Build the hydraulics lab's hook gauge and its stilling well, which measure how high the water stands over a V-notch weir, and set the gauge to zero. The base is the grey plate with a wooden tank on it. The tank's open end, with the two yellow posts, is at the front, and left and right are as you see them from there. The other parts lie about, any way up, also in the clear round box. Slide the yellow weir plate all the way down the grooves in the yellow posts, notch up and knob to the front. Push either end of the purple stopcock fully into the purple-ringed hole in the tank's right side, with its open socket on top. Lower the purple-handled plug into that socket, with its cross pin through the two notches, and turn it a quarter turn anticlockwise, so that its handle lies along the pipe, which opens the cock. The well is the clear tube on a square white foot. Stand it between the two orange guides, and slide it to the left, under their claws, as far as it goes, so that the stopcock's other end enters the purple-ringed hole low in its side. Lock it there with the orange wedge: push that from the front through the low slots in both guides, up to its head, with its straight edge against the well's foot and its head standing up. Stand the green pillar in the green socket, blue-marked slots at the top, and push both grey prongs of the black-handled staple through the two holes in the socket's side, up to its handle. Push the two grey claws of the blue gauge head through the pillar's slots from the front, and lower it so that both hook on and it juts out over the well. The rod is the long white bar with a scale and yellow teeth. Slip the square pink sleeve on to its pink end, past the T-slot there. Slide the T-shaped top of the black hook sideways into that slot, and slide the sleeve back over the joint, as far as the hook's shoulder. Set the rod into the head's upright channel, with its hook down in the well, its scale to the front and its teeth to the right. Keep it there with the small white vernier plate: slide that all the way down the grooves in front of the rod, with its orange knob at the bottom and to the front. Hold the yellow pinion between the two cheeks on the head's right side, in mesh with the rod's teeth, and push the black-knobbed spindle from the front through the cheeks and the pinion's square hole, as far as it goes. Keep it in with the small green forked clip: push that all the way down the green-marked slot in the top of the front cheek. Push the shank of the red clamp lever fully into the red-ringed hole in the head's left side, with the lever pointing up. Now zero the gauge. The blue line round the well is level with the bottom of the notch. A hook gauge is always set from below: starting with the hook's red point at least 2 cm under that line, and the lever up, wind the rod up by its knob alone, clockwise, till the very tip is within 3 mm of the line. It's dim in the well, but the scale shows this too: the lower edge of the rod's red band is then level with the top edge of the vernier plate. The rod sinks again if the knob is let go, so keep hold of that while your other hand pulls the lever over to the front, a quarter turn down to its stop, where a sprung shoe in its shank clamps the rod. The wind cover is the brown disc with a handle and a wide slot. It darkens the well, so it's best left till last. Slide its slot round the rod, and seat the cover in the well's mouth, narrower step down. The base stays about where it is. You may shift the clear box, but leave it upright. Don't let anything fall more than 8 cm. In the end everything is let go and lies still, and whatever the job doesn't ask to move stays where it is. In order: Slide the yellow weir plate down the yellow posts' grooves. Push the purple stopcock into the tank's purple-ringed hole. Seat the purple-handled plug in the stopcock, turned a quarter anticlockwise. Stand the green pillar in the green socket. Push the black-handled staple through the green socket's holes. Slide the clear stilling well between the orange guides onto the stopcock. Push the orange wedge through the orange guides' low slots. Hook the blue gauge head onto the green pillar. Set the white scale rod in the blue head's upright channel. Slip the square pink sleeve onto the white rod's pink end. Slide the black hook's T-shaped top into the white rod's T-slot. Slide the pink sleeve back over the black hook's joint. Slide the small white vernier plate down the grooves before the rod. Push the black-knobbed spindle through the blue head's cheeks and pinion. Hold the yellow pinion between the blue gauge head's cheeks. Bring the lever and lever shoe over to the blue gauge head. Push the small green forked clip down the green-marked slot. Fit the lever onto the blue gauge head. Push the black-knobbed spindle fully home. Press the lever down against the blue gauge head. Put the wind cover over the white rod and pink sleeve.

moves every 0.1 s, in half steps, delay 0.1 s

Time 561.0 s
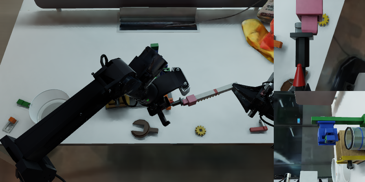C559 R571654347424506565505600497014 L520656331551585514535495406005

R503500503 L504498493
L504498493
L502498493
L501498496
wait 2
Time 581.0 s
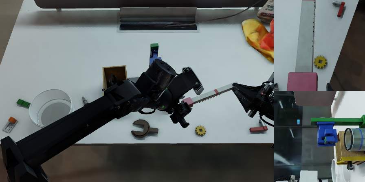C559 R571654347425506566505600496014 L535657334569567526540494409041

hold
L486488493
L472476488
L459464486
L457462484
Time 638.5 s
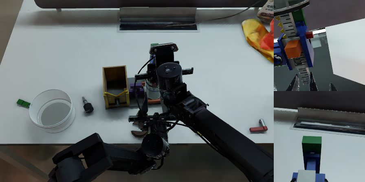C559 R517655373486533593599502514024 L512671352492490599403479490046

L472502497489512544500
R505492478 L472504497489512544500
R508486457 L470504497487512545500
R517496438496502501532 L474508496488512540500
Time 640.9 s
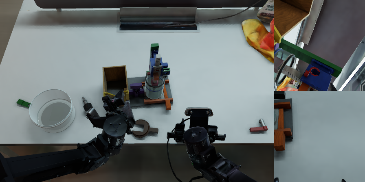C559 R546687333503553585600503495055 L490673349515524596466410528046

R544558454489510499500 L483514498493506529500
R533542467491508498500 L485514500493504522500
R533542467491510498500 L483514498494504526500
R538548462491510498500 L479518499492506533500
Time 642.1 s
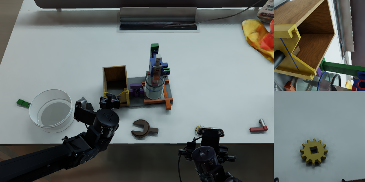C559 R556700321510559580599501487055 L479680347509546588523413543046

R503506497 L470526497489510546500
R503504497 L468524498489510546500
R502504500 L469524500487510547500
L468526498487510547500
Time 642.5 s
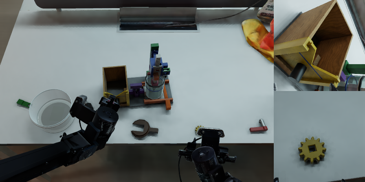C559 R556701321511559580599501486055 L474683346503553584547425546046

L467528498488510549500
L464530497488508549500
L463530499489508548500
L463532499489508548500
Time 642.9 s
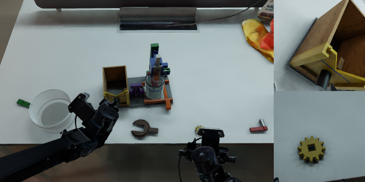C559 R557701321511560580599500486055 L469688346495559580568443546046

L462532497490508550500
L462534497489508548500
L464530497490506544500
L468526498490504535500
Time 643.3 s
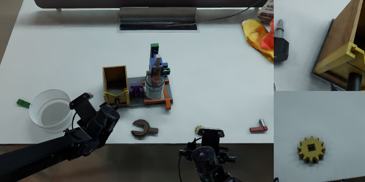C559 R557701321511560580599500486055 L464692345485561578583465544046

L472522497493502529500
L475520498496502524500
L477518498495502522500
L479516499497500519500
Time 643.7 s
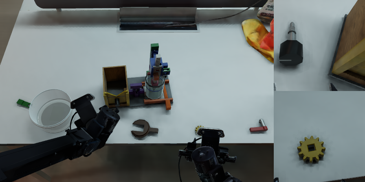C559 R557701321511560580599500486055 L461696345480562576588478542046

L479514499497500519500
L479516499497500519500
L482512501498500517500
L486508502501498512500
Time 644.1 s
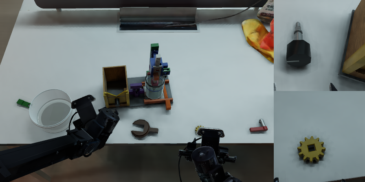C559 R557701321511560580599500486055 L459698344477562574590486540046

L490504501502496508500
L490502501501496506500
L490502501500496506500
L492504500500498506500
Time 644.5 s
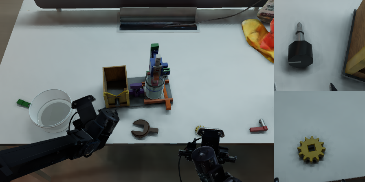C559 R557701321511560580599500486055 L458698345476562575591487540046

L492504500500498506500
L496500499
hold
hold
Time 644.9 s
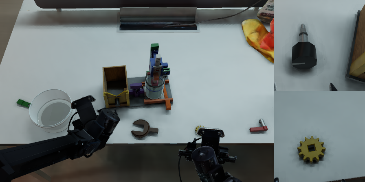C559 R557701321511560580599500486055 L457699344473561574591490541046

hold
hold
R502512518506492500500 L491520521500498502500
R504524534515486500500 L483536539499498504500
R501520529513486501500 L487530536
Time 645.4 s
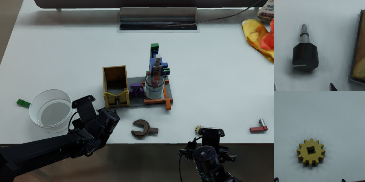C559 R558703323510558581599501487055 L456701346471561574590492542046

R496512532519482501500 L496522532
R496512534521480501500 L500520531502502500500
R496512524516482500500 L500518525
R492500525519482501500 L501512518
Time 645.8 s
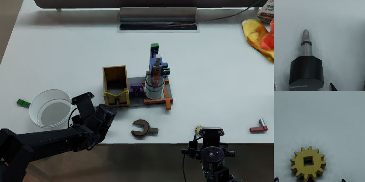C559 R559708328502551586600501496055 L453707352469561573590494543046

R495504522519482501500 L502508518
R496506517516482500500 L502510516
R495496512513486501500 L503506512
R495494512511488501500 L504504509
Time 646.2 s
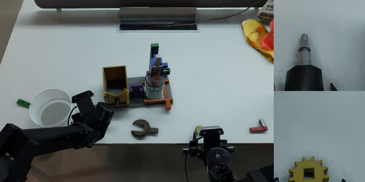C559 R559710332495543590600501505055 L452708355468560573590495543046

R496502509510488499500 L504506509
R496508509510488499500 L503508512
R496502509508492500500 L504504507
R496498509506494500500 L505500505
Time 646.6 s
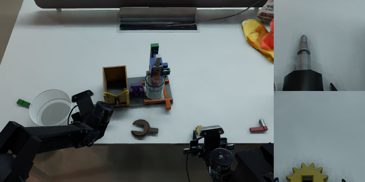C559 R559711334490539592599501510055 L452710356468560573590495543046

R495498505 L507500502
L507500502
L507500502
R497500497 L507500502
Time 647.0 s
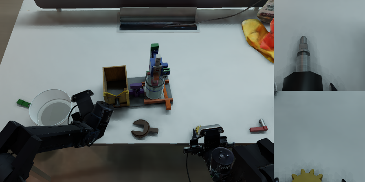C559 R559711335489537592599501512055 L452710356469560573590494543046

R497500497 L505500503
hold
hold
hold
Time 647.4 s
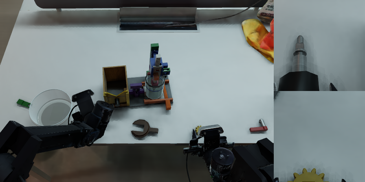C559 R558711335488537592599501513055 L452710356470561574590493542046

hold
R500500500500500500460 L500500500500500500460
R500500500500500500460 L500500500500500500460
R500500500500500500460 L500500500500500500468
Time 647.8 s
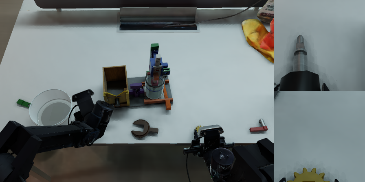C559 R558711335488537592599501513041 L452710356470561574590493542034

R500500500500500500461 L500500500500500500468
R500500500500500500462 L500500500500500500468
R500500500500500500462
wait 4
R500494502 L502490493
R500488502 L505482486
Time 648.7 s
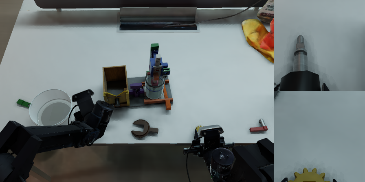C559 R558711335488537592599501513039 L452710356470561574590493542034

R499476504 L506466482
R500470506 L507454478
R501456512 L504436476
R500450516 L502422477
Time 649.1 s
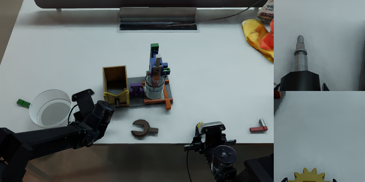C559 R558704337488535593599501513039 L454704353471561574591493541034

R501454518 L498430484
R500468516494500500490 L493446487
R500488508 L492474492
L495488495
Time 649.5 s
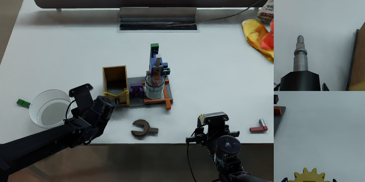C559 R558696340488535593599501513039 L455692351471561574591493542034

L495494497
L495494497
L496494499
L496494499
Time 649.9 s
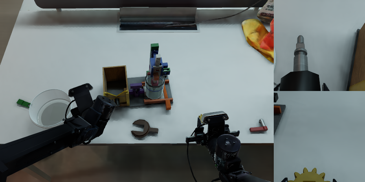C559 R558696340488537592599501513039 L455692351471561573591493542034

L498494499
L498496499
hold
hold
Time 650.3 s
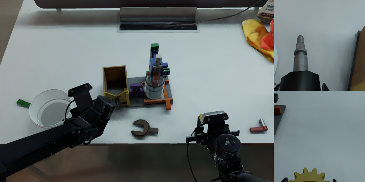C559 R558696340488537592599501513039 L454691351470561574590493542034

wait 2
R495486514510492491490 L518482498508502492490
R490472525521484484490 L535464493516502483490
R485464531530478480490 L554450493524504473490
R485462531531476478490 L561450495528504470490
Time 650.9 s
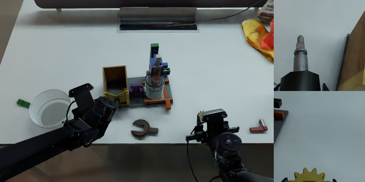C559 R558693343484531594598495518039 L459687350474558578590485541034

R488472519523482484490 L543466497519502479490
R490472519523482484490 L545468497519502477490
R489474521526480481490 L555464496522504472490
R491480515521484484490 L545468499519504477490
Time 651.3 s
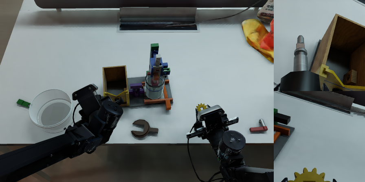C559 R556689347476520595594481528039 L468680349484550585587467536034

R489478515523482484490 L549470498518504475490
R490476519526480481490 L559468495519504470490
R493482514521484486490 L549474498516504475490
R491478513523482486490 L553476499516504473490
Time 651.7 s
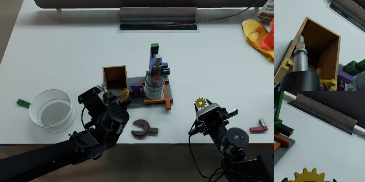C559 R555686351467510594588467535039 L477674348494541591582450528034

R490478517526480481490 L561474497517506469490
R493484512519484485490 L551480497513506476490
R492484510521482484490 L555478498513506472490
R491484515524480481490 L567478495516508467490
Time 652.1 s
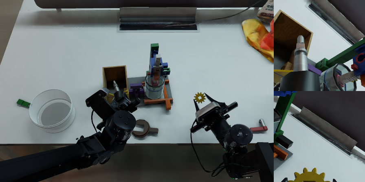C559 R553682354457502590580455539039 L486670348501533594573436521034

R492488510519484485490 L555480496514506474490
R492486510521482484490 L557478496513508470490
R492484517526480481490 L566478493514508466490
R490482519530476478490 L582480490516512457490
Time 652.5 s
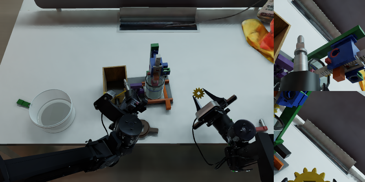C559 R552679357447495584570442541039 L496668347509524597562423514034

R490482519531476478490 L585480487517512454490
R490484519531474476490 L581484488517512454490
R490486519531474476490 L579486486515512455490
R490486519529474476490 L575492485515514455490
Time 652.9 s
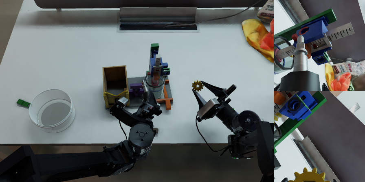C559 R551675362433488573555425538039 L511666345519511598541409502034

R490488519529476476490 L573496486515514453490
R489490521529476476490 L570508491515516453490
R489492523527476477490 L565512498515518453490
R489494523528476479490 L545508522512514466490
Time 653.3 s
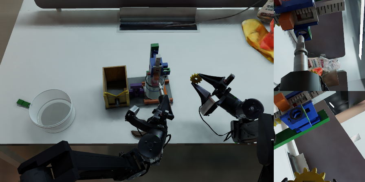C559 R549672367420485558537411528039 L523669343525497597516401493034

R487494524528476479490 L525498541509512477490
R484494525527476477490 L510490547505510488490
R480492526527476477490 L505494542503508495490
R473496523525478477490 L509496520502508500490
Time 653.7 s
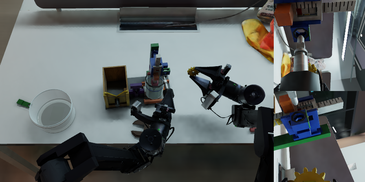C559 R547669372410488541519403514039 L525669351527490596503401489034

R464500520524476480490 L515502502502510500490
R457504511516482483490 L515502494502508500490
R462508504510488489490 L513500495502508500490
R469508500507494494490 L513498495502508500490
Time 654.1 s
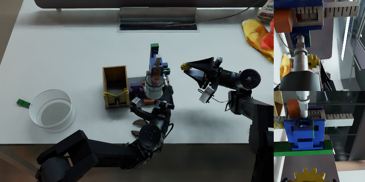C559 R540668375404494527506400501039 L525669353527490596502401489034

R475498500507496496490 L514498497502506500490
R486496502 L510498498
R488494501 L505498497
R488494501
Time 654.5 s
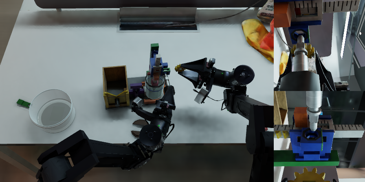C559 R536669374403496524504400498039 L527669353529490595502401489034

R484494500
R482496501
R484496502
R490496502
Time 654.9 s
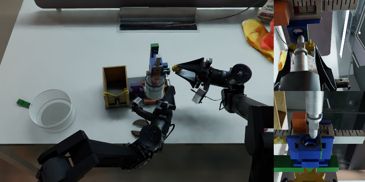C559 R534669374403496523503400498039 L527669352530490595502401489033

R497496503
hold
hold
hold
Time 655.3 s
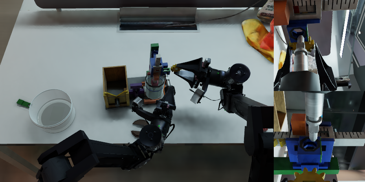C559 R533668374403496523503400498039 L527669352530490595502401489033

hold
hold
hold
hold
